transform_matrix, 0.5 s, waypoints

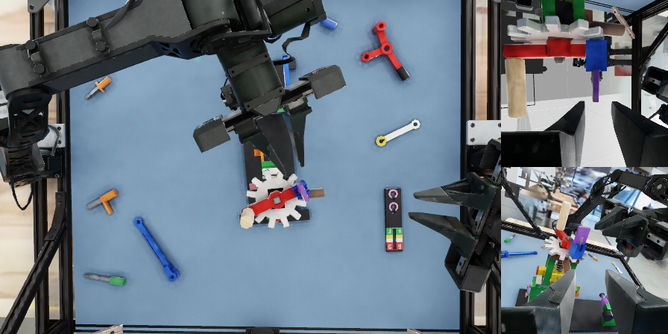R -56 -203 286, 15 98 -12, 94 -10 34, 23. L 1 -36 285, -88 -40 -25, 41 -91 1, 21. Camera 4 2 697, -2 3 -100, 0 -100 -3
right matrix: -0.319 0.935 0.153 -0.056 0.168 -0.103 0.980 -0.203 0.933 0.339 -0.124 0.286; gripper: 0.023
left matrix: 0.233 0.413 -0.880 0.001 0.095 -0.911 -0.402 -0.036 -0.968 0.010 -0.252 0.285; gripper: 0.021

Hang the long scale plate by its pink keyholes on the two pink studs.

right matrix: -0.675 0.736 0.047 -0.084 0.329 0.243 0.913 -0.190 0.660 0.632 -0.406 0.224; gripper: 0.024
left matrix: 0.233 0.413 -0.880 0.001 0.096 -0.910 -0.402 -0.036 -0.968 0.009 -0.252 0.284; gripper: 0.022
